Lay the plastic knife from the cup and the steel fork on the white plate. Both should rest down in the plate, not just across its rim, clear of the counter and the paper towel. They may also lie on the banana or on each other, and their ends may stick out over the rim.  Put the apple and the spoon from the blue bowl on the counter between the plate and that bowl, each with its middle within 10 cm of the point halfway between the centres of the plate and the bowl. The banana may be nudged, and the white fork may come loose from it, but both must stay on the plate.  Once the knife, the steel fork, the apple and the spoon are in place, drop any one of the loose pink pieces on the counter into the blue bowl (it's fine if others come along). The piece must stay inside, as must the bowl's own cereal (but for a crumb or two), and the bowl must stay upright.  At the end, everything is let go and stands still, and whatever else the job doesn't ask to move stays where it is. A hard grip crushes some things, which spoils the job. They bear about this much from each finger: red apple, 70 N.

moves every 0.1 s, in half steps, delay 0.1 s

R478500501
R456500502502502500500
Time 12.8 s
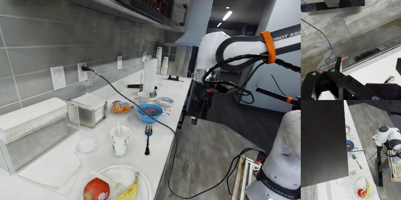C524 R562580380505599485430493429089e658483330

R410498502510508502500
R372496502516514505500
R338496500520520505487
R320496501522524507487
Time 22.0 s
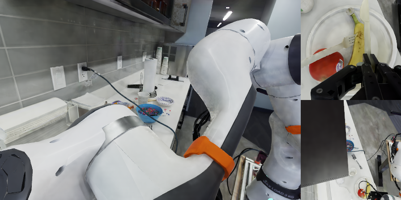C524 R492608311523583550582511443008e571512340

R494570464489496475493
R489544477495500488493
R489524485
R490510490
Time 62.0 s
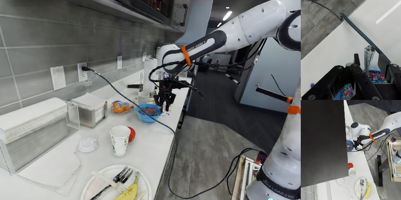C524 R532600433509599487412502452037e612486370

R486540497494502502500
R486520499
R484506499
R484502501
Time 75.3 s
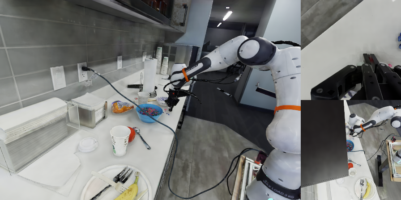C524 R554625492500600500416500446008e616506405

R500494494500500500493
R500494494500500500493
R500494494
R500494494
R500494494
R496476492
R492458490
R477436475498494500493
R464418462498490498493
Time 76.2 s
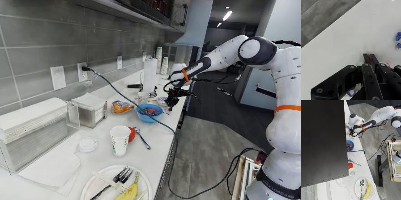C524 R553624492499600501416500445008e616506404

R445394441496486498493
R429378427496482498493
R416380414496478498493
R404388403496476498493
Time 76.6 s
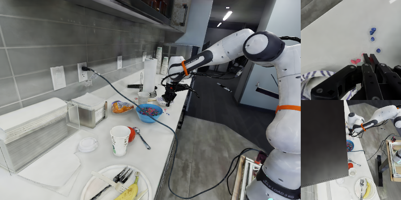C524 R543609484500600501422500438008e615501398

R397422399496476498493
R391452397496476498493
R393492399496476498493
R398520405494478498493
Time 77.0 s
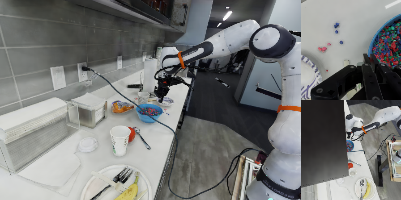C524 R526601469500600502431501427008e611497392

R418536424496482498493
R433542443496486500493
R453546472498492500493
R470544491
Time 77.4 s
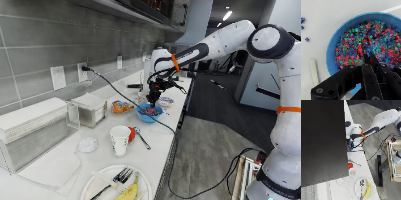C524 R515606457500600500439500421008e607498391

R482530503
R488516507
R488504509
R490498510
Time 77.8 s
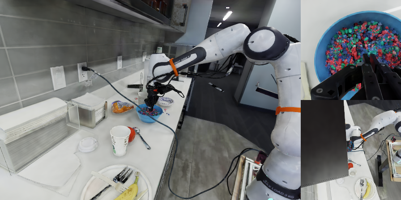C524 R514610456500600499440499420008e606500392

R490496510
R490496510
R490496510
R490498508
R492500506
R496502504
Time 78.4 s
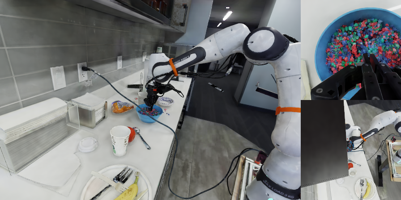C524 R513609457500600500439500421008e605500392

hold
hold
hold
R504498498
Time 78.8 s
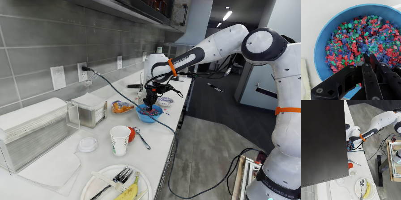C524 R513610458500600500439500421008e604501393

R504498498
R502498498
hold
hold
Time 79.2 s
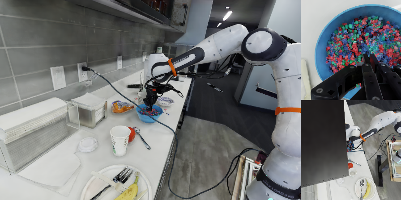C524 R513610458500600500438500421008e604501393

hold
R500498498500498500522
R500498498500498500523
R500498498500498500521
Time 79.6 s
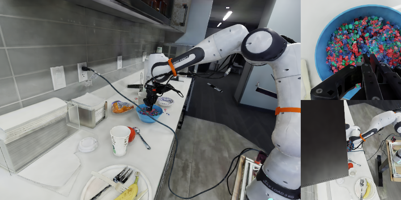C524 R513610458500600500439500421019e604501393

R500498498500498500511
hold
hold
hold
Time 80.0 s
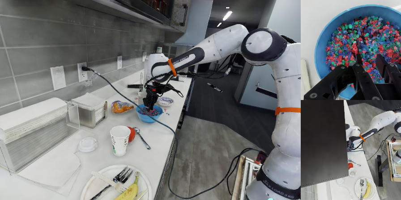C524 R513610457500600500439500421030e604501393

R502478498
R504460496
R515440489
R527426479
R544404466498500502540
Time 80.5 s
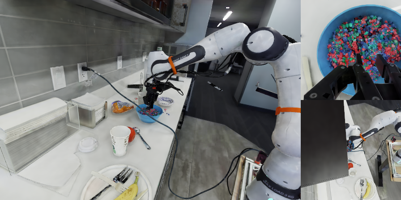C524 R513605458501600501439502420030e606499390

R556388455498500504540
R562392451498500504540
R566402449498502502540
R552438456498502502537
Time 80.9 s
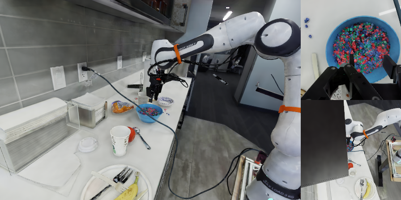C524 R517590455501600501440501420057e609493384

R538472468498502502527
R525496477496500502517
R517510483496500504508
R513510487494502504500
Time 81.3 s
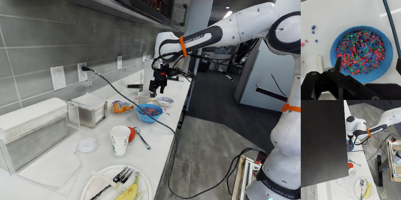C524 R522584451502600502440503420089e613489378

R511508488496502504500
R508502492
R504498496
R500496496
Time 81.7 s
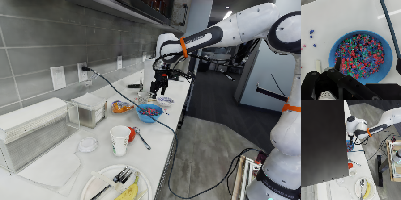C524 R523585450501600499439500421089e613488377

R498496498
hold
hold
R498502504
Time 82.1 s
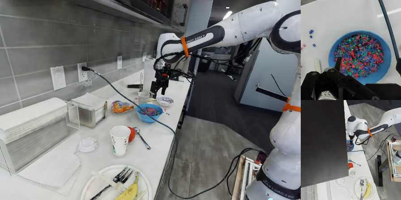C524 R523584449500600500439500421089e614488376

R498502504
R498502504
R498502504
R498502502
R498502502
R498502502
R498502502
R498502502
R498502502
R498502502
R498502502
R498502502
R498502502
R498500502
R498500502
R498498502
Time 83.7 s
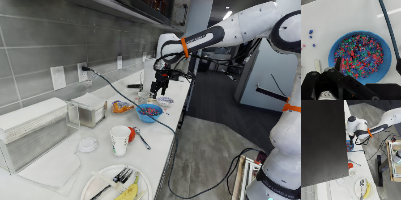C524 R523585449500600500439500421089e614488377

R498498502
hold
hold
hold
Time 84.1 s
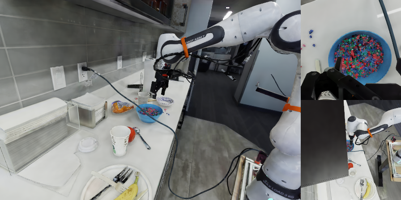C524 R523585450500600500439500421089e614488377

hold
hold
hold
hold
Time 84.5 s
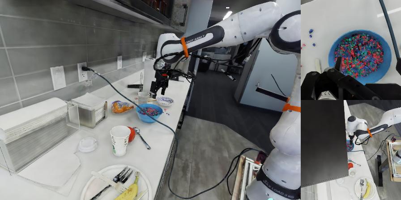C524 R523585450500600500439500421089e614488377

hold
hold
hold
hold
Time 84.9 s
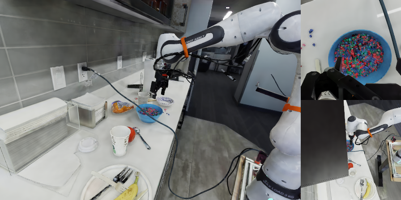C524 R523585450500600500439500421089e614488377

done
